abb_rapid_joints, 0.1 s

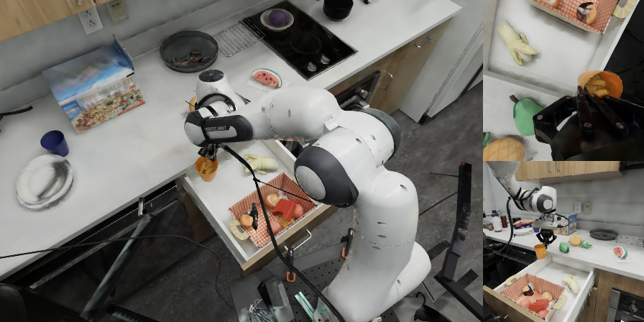R joints 13 22 9 -110 3 129 -21, 563 236 256, -8 9 -99, -64 76 11, 4. Camera -86 351 1239, 51 -17 -84, -32 -95 0
MoveAbsJ [12.6,21.6,8.8,-110.1,3.1,129.0,-20.9], vmax, fine, tool0;
g_MoveTo 3.9;

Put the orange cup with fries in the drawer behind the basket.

MoveAbsJ [11.8,20.8,8.7,-115.7,4.1,133.8,-22.3], vmax, fine, tool0;
g_MoveTo 0.0;
